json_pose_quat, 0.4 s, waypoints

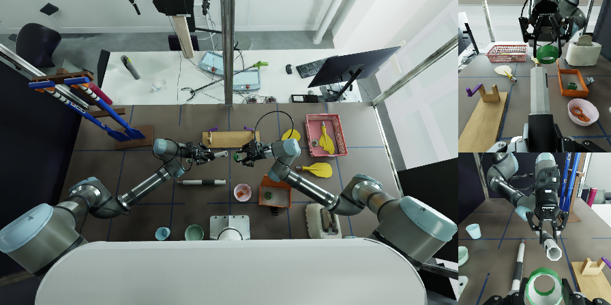R 444 -55 314, 2 81 -59, 100 -3 -1, 50. L 470 101 257, -2 -82 -57, -100 2 0, 37. Camera 152 -4 1276, 32 0 -95, -2 -100 -1
{"right": {"position": [0.444, -0.055, 0.314], "rotation": [0.317, -0.642, -0.618, -0.325], "gripper": 0.050}, "left": {"position": [0.470, 0.101, 0.257], "rotation": [0.334, 0.621, -0.630, 0.325], "gripper": 0.037}}

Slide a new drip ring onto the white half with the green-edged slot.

{"right": {"position": [0.469, -0.019, 0.322], "rotation": [0.351, -0.619, -0.605, -0.358], "gripper": 0.010}, "left": {"position": [0.469, 0.102, 0.257], "rotation": [0.335, 0.620, -0.631, 0.325], "gripper": 0.000}}
